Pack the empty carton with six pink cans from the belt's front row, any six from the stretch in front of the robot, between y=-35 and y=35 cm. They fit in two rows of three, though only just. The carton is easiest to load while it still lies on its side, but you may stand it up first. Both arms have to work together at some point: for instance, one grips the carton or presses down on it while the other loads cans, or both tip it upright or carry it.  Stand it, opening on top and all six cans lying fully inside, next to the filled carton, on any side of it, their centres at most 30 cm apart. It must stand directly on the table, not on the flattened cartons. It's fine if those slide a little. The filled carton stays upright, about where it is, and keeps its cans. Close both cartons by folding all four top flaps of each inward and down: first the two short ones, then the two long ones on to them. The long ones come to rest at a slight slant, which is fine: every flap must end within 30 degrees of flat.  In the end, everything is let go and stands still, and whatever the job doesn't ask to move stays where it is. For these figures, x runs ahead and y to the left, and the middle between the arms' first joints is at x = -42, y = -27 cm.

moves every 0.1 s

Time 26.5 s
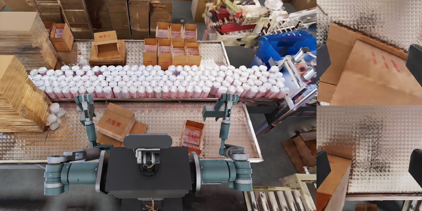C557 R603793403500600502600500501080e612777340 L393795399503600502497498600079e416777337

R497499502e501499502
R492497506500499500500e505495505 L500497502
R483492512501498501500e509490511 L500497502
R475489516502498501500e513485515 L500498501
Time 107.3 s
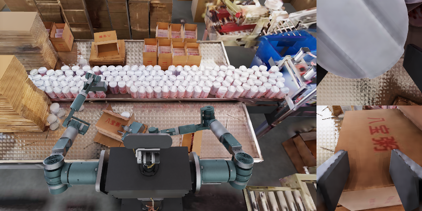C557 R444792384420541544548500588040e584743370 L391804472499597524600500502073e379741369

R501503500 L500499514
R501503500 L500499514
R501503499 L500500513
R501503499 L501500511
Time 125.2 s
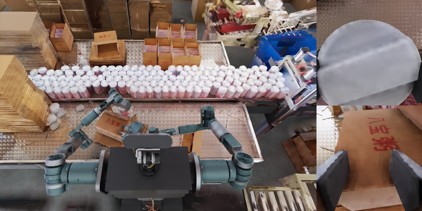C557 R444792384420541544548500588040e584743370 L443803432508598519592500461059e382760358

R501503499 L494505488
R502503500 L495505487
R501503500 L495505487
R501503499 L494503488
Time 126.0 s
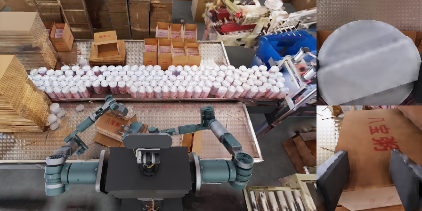C557 R444792384420541544548500588040e584743370 L438805421508598519592500461059e376764352

R502503500 L497501493
R501503500
R501503499 L500500500500500500514
R502503499 L500500500501500500514
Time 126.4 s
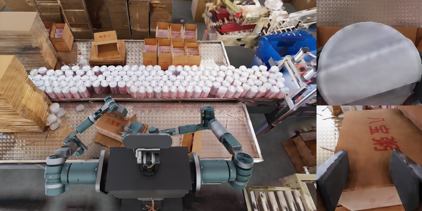C557 R444792384420541544548500588040e584743370 L437804420508598519592500461069e375765351

R501503500 L500500500500500500508
R501503500
R502503500
R501503500
R501503499
R502503500 L500482504
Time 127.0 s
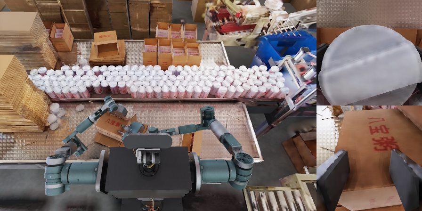C557 R444792384420541544548500588040e584743370 L437803420508598519592500461073e374764351

R502503500 L501464509
R501503499 L484461508
R501503500 L467464504
R501503500 L460471502
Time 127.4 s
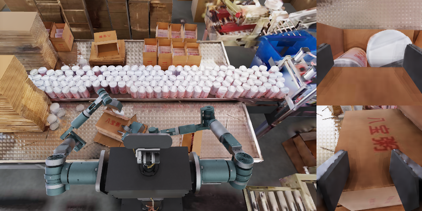C557 R444792384420541544548500588040e584743370 L429788422508598519592500461073e371759355

R502503500 L462475500
R502503500 L478486500
R501503500 L495496501
R501503499
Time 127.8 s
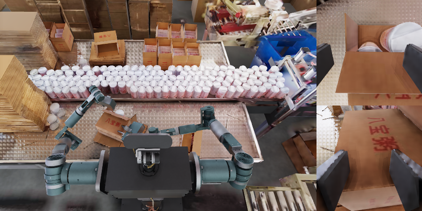C557 R444792384420541544548500588040e584743370 L421783423508598519592501462073e366756354

R501503500
R501503500
R502503500
R502503500
R501503499
R501503500 L496501505501499500500e499500500
R502503500 L486502520502496500500e499498501
R501503499 L472503537502492500500e499495503
R501503500 L457505549502489499500e499493504
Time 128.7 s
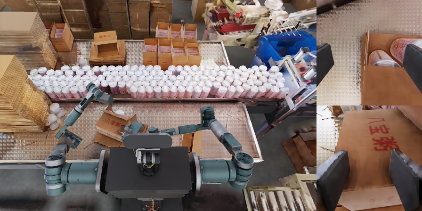C557 R444792384420541544548500588040e584743370 L412784433507597522595501469073e366755355

R501503500 L443507555503487499500e498492504
R502503500 L433510554503486499500e497491505
R502503500 L427513548503486499500e498491505
R501503499 L426516538502487500500e498491505
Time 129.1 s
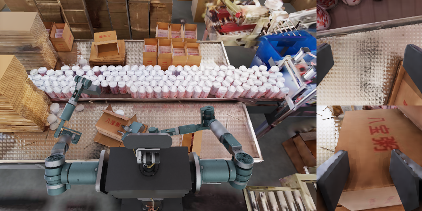C557 R444792384420541544548500588040e584743370 L383789455503596528599501488073e365752357

R501503499 L431518528500488500500e499491505
R501503500 L441518518500490499500e499492505
R502503500 L458515510500493499500e499495502
R501503500 L474510504499496500500e500496502
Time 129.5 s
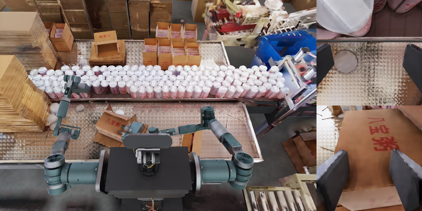C557 R444792384420541544548500588040e584743370 L361797461499596528600500501073e364749358

R501503500 L491503501e500498501
R502503500
R501503500
R501503499
R502503500
R502503500
R501503499
R501503500
R501503500
R501503499 L498505503
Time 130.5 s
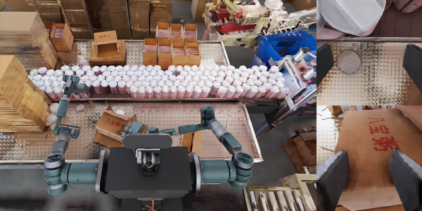C557 R444792384420541544548500588040e584743370 L359797462499596528600500502073e365748359

R502503500 L497510506
R502503500 L497513506
R501503500 L498511505
R501503500 L498509506
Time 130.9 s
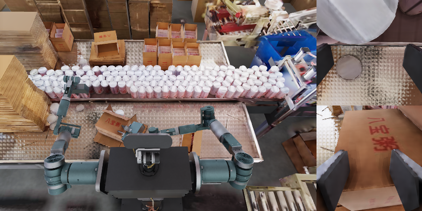C557 R444792384420541544548500588040e584743370 L358802464499596528600500502073e366747360

R502503500 L498508508
R502503500 L499504511
R501503499 L500501513
R501503500 L501500515
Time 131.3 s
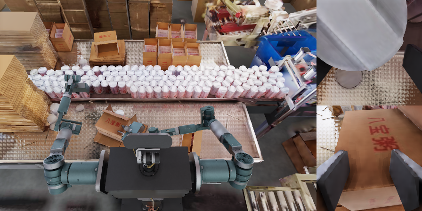C557 R444792384420541544548500588040e584743370 L358804469499596528600500502072e368741364

R501503500 L501500515
R501503500 L500499514
R502503500 L500499514
R502503499 L501499514
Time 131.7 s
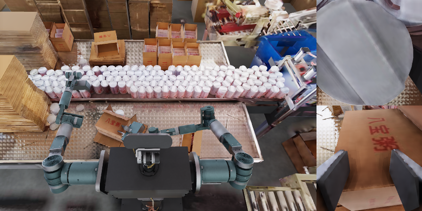C557 R444792384420541544548500588040e584743370 L357805475499596528600500502072e372732370

R501503500 L501499511e511474512
R501503500 L501498505e504489504
R502503500 L499498501e500504499
R502503500 L500500500501500500460e499508497
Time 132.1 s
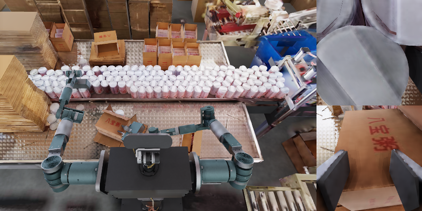C557 R444792384420541544548500588040e584743370 L357804478499596528600501502067e375724374

R501503499 L500500500501500500460e498509497
R501503499 L501501500500500499460
R502503500 L500500500500500500460
R501503500 L501500500500500500460
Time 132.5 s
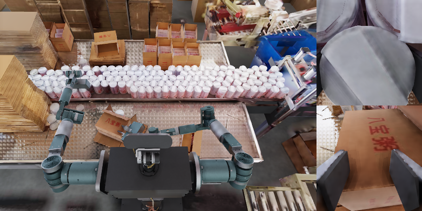C557 R444792384420541544548500588040e584743370 L357804477499596528600501502062e374727372

R501503500 L501480498
R501503500 L501459497
R502503500 L511457485
R502503500 L520462473
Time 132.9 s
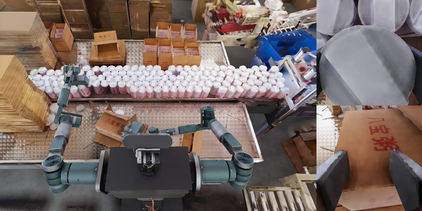C557 R444792384420541544548500588040e584743370 L361789473499596528600500502062e370733369

R501503499 L522472468
R501503499 L523477469
R501503500 L513488483
R501503500 L503498497
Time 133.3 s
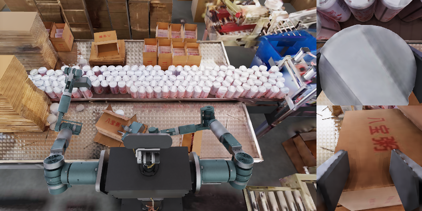C557 R444792384420541544548500588040e584743370 L369782463500596528600500501062e368744363

R502503500 L500501500
R502503500 L500500500
R501503500
R501503500
R502503499
R501503499
R501503500 L510502499500501500490e502503500
R502503500 L537510498500505501490e508508500
R502503500 L570521493499511503490e516514499
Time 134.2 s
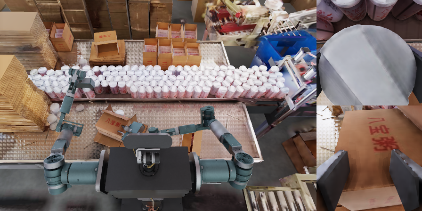C557 R444792384420541544548500588040e584743370 L379784462499596528600502496062e370746363

R501503500 L597530482498515503490e523518499
R501503500 L616534470498518501490e527521497
R501503500 L620534458498519500490e528522496
R501503499 L607530451497517499490e526519495
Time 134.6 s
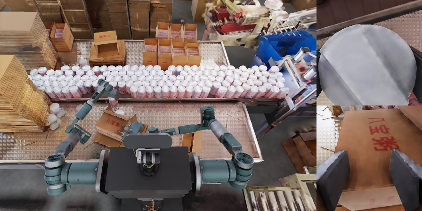C557 R444792384420541544548500588040e584743370 L426798449505597524596503471062e380754362

R502503500 L586524453497514498490e522515495
R502503500 L551514468498508499490e513510496
R501503500 L520505487499503500490e505504498
R501503500 L504501498
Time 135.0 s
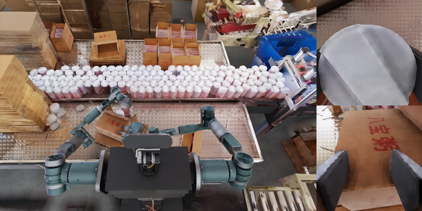C557 R444792384420541544548500588040e584743370 L445803439508597521592500461062e386757361

R502503500
R502503500
R501503500
R501503499
R502503500
R501503500
R501503500
R502503500 L498502495501500499490
R502503500 L496503491
R501503500 L494504488
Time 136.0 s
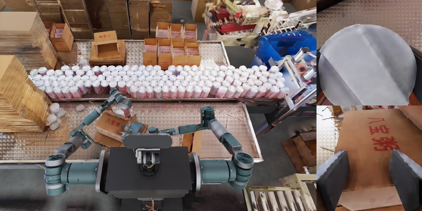C557 R444792384420541544548500588040e584743370 L445803436510597522592500461062e384759359

R501503499 L494503487
R502503500 L494502487
R501503500e503507496 L495502490
R501503500e503509496 L495502490
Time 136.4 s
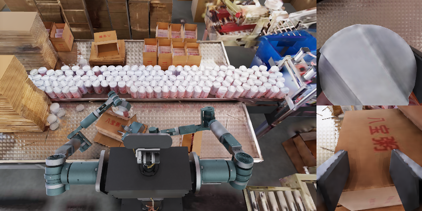C557 R444792384420541544548500588040e584744370 L443804432510597523592500461062e381762356

R502503500 L495501488
R502503499 L494501487
R501503499 L494501487
R501503500 L494502487
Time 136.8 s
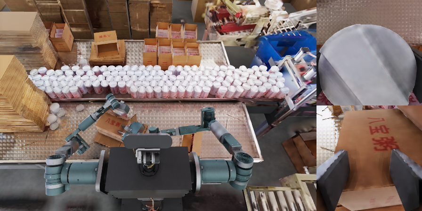C557 R444792384420541544548500588040e584745369 L441804426510597523592500461062e378764353

R501503500 L494502487
R501503500 L494501486
R502503500e503507496 L496501492
R502503500e504508496 L496501493
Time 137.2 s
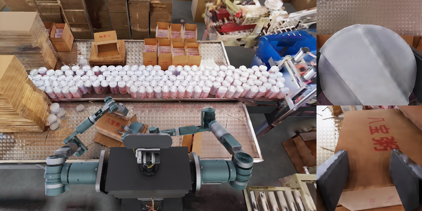C557 R444792384420541544548500588040e585746369 L439804422510597523592500461062e375766350

R501503500 L496501490
R501503500 L497501493
R501503500 L499501498
R501503500 L499500500500501500514
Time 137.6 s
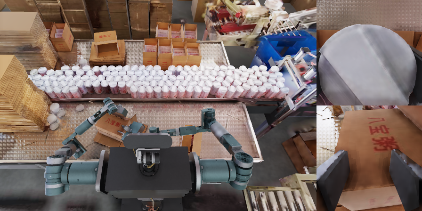C557 R444792384420541544548500588040e585747368 L438804420510597523592500461064e374766349

R502503500 L499500500500501500511
R501503499 L500500500500500500506
R501503499
R501503500
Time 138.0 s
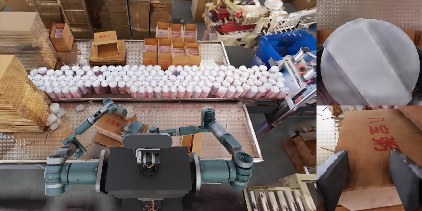C557 R444792384420541544548500588040e585747368 L438804420510597523592500461073e374766349

R501502500
R502503500
R501503500 L501503503496500502495
R501503500 L502506506491500504495
R502503500 L504506508490500504500
R501503500 L504506509490500505500
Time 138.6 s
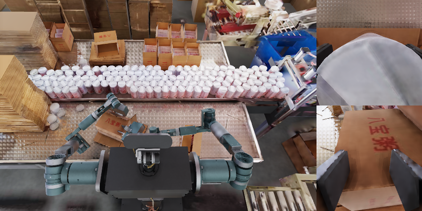C557 R444792384420541544548500588040e585747368 L438807422504599510592500461069e380762355

R501503500 L504506509490500505500
R502503500e503507496 L504507509490500504500
R501503500e503507496 L505507508489500504500
R501503500 L504506508489500505500
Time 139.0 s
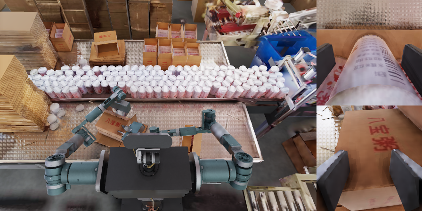C557 R444792384420541544548500588040e585749367 L439811425498600494592500461069e389755363

R502503500 L504505508490500505500
R502503500 L504505508491500504500
R501503500 L503502505495500502464
R501502500 L502499502499500501464
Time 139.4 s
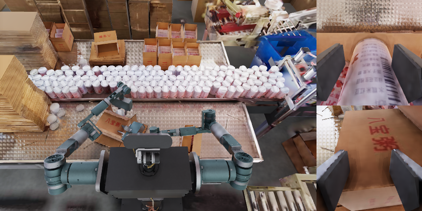C557 R444792384420541544548500588040e585749367 L440812428493598484592500461043e398748369

R501503500 L501500500500500500485
R501503500
R502503500
R502503500
R501502500
R501503500 L498500495
